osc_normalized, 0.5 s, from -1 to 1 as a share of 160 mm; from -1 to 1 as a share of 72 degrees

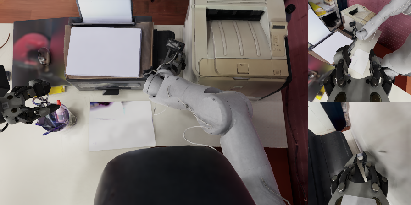R 605 -127 117, 76 -42 -49, -46 -89 6, 16. L 344 272 457, 38 -85 -36, -88 -46 16, 55. Camera 188 5 1017, 23 -1 -97, -4 -100 0

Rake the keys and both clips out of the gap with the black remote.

[-0.101, 0.019, -0.014, -0.011, 0.000, 0.003, 1.00, 0.000, 0.000, 0.000, 0.000, 0.000, 0.000, 0.08]
